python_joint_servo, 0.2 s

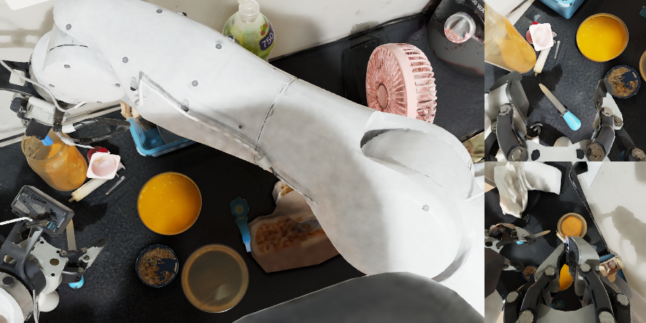R joints 38 -108 -46 -39 57 -24 50, 539 182 266, 23 54 -81, 91 -41 -1, 2. L joints 40 -11 -30 -125 24 -3 -29, 423 195 118, 57 -52 -63, -74 -66 -12, 83. Camera 178 15 896, 31 -11 -94, -34 -94 0
right.servo_j([0.659, -1.885, -0.805, -0.688, 1.002, -0.413, 0.876])
right.gripper.move(0.002)
left.servo_j([0.697, -0.192, -0.532, -2.177, 0.423, -0.052, -0.498])
left.gripper.move(0.083)

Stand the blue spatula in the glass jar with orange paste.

right.servo_j([0.658, -1.972, -0.801, -0.671, 0.883, -0.287, 0.855])
right.gripper.move(0.000)
left.servo_j([0.616, -0.306, -0.541, -2.143, 0.417, -0.109, -0.734])
left.gripper.move(0.084)
